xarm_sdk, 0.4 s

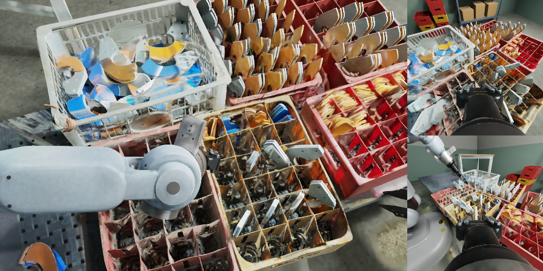R 325 -394 260, 45 69 -57, 84 -54 0, 30. L 471 -29 243, 53 -23 -82, -40 -91 0, 18. Camera 114 0 987, 47 -3 -88, -6 -100 0
right.set_servo_cartesian([325.4, -394.2, 260.1, -179.9, -55.3, 57.1])
right.set_gripper_position(246)
left.set_servo_cartesian([471.3, -29.0, 242.9, -179.7, -35.2, -24.0])
left.set_gripper_position(152)

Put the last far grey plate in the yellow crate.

right.set_servo_cartesian([325.2, -394.1, 260.0, -179.9, -55.4, 57.1])
right.set_gripper_position(251)
left.set_servo_cartesian([471.8, 89.5, 248.8, -179.8, -35.2, -13.7])
left.set_gripper_position(142)
